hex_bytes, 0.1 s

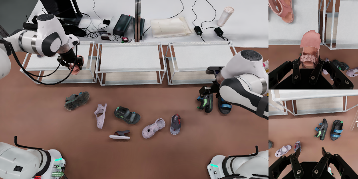R 430 771 347, 0 100 0, 100 0 0, 85. L -375 755 537, 0 100 -3, 100 0 0, 60. Camera 1012, 0 89 46, 100 0 0

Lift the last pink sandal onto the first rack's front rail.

8008008008008008000108BF7CA824800800800C1B
